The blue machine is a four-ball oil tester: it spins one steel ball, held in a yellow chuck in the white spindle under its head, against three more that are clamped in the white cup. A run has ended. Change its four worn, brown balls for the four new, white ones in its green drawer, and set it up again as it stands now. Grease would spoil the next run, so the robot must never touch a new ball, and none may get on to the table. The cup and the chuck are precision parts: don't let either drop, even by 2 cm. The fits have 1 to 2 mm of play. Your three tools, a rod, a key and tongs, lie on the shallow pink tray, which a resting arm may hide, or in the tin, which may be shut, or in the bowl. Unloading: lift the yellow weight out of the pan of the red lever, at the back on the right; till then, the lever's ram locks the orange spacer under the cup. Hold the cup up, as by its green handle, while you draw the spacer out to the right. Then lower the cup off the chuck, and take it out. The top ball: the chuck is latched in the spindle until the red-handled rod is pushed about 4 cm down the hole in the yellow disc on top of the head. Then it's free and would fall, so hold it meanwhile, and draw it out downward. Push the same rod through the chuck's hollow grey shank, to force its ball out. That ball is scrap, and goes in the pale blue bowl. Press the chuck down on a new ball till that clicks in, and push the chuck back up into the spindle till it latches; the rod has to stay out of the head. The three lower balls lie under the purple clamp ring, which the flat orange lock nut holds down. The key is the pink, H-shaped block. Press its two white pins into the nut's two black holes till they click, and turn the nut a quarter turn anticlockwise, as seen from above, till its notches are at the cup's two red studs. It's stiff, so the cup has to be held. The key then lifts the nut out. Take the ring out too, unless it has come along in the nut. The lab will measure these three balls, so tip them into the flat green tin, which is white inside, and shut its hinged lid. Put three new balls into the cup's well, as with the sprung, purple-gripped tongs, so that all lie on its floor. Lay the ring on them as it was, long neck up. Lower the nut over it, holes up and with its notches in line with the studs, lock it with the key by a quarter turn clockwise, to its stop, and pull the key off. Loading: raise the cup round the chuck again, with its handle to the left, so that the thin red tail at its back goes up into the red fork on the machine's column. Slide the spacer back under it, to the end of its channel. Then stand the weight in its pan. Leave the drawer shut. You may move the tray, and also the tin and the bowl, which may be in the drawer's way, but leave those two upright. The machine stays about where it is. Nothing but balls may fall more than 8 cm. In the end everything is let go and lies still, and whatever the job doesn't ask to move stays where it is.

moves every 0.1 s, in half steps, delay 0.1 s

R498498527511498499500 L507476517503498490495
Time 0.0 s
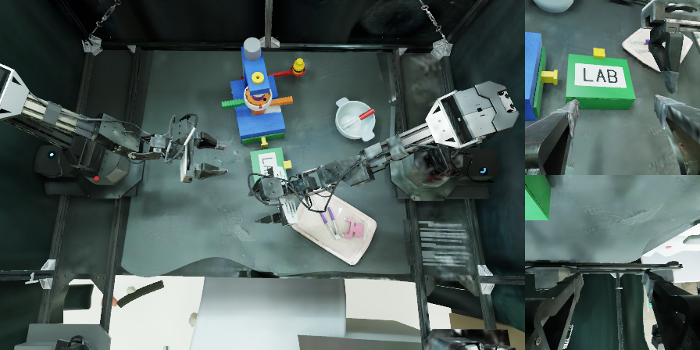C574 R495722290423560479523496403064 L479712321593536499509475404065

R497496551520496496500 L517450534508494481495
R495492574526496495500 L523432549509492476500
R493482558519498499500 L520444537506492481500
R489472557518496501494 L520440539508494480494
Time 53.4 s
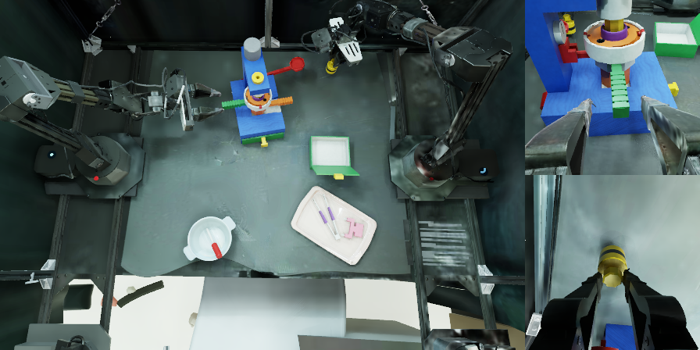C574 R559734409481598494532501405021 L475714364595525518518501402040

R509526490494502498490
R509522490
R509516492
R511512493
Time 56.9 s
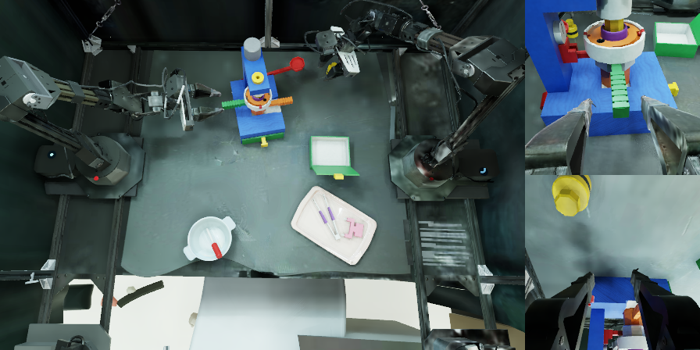C574 R546726392449585486525500403039 L475714364595525518518501402040

R443484447492506533500
R451486454494506527500
R451486454493506525500
R453486455494506527500
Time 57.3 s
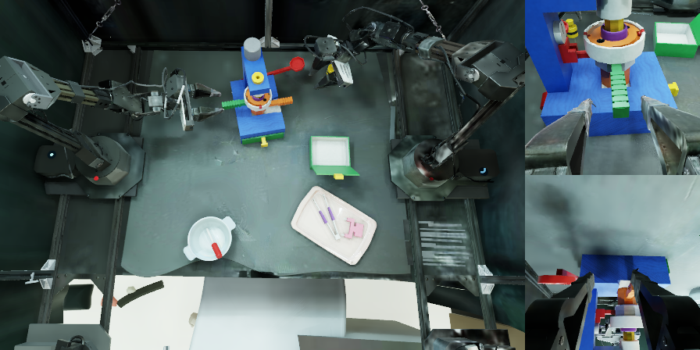C574 R538724385435575485522500402039 L475714364595525518518501402040

R454486453494504527500
R468490467495504517500
R473490473494504513500
R474492475496502513500
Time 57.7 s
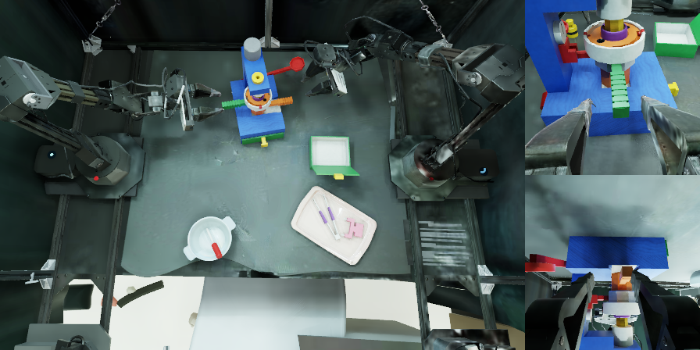C574 R533723379426566485519500402039 L475714364595525518518501402040

R475492474496502513500
R478494475497502511500
R481494480497502510500
R483494480497500510500
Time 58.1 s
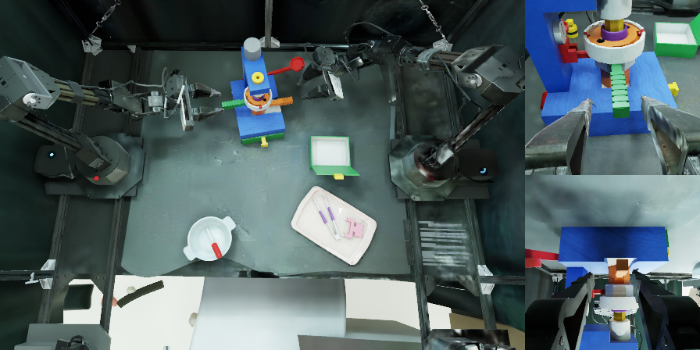C574 R529722376422561486518500402039 L475714364595525518518501402040

R483492480497500510500
R483494480495500509500
R484494483498500508500
R489498486
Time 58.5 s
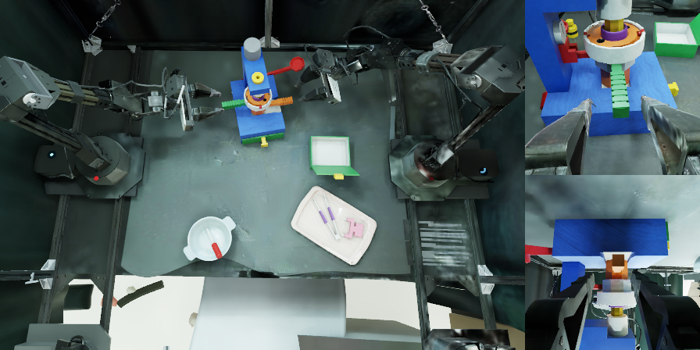C574 R527722375419557486517500401039 L475714364595525518518501402040

R493500489
R495500490
R496498493
R496498493
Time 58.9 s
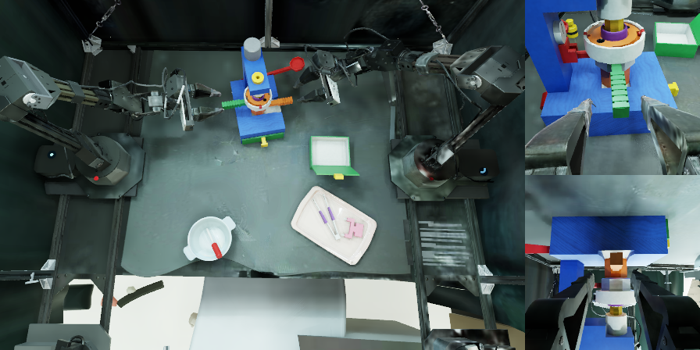C574 R527721374418556486516500401039 L475714364595525518518501402040

R497498495
R497500495
hold
hold
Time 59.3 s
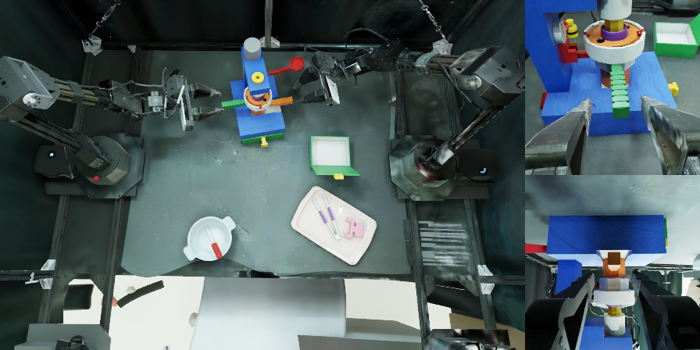C574 R526721373418556486517500401039 L475714364595525518518501402040

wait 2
R490508497 L515504498499500498500
R480514496 L531506501
R475522494 L541508502
R473522498 L541506502
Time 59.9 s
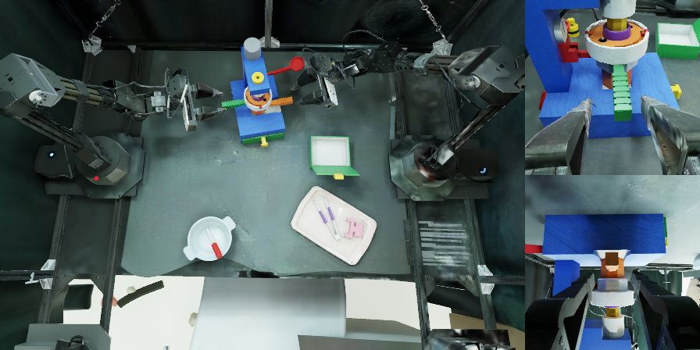C574 R525723372418555485517499402039 L477716364595525519519500402040

R479516502 L530502505
R480510504 L526500504
R483508507 L524502503
R484508504 L525500501
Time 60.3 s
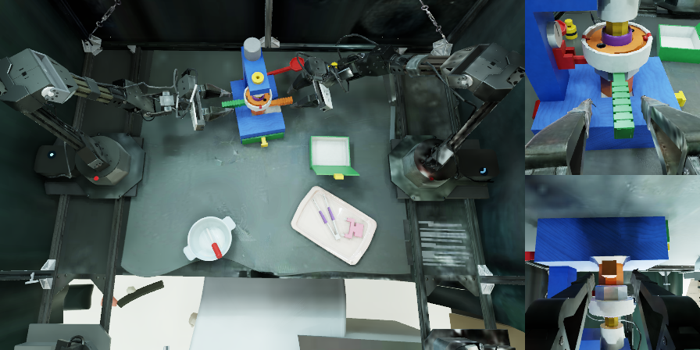C574 R522725371418556485517499402039 L482717365595524519519499402040

R484506504 L523498501
R484506504 L520500502
R484508504 L520500502
R484508504 L520500502
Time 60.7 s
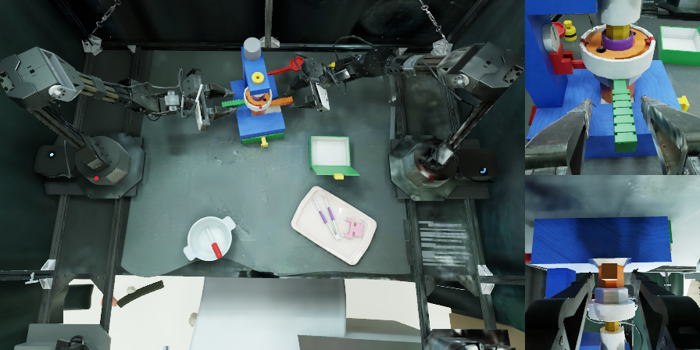C574 R520726371418556485517499401039 L485718366595524519519499402040

R490506505 L515500500
R492502506 L509498498
R495502509 L505498497
R494500507 L505496497
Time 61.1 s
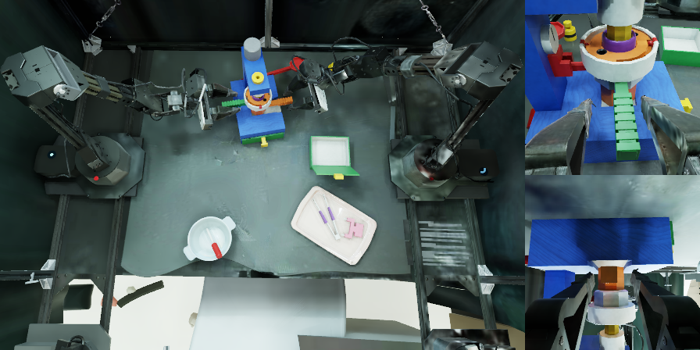C574 R519727371418556485517499401039 L486718366595524519520499402040

R494500507 L506496495
R496500507 L505496497
R496502505 L504496499
R497500503 L502496501
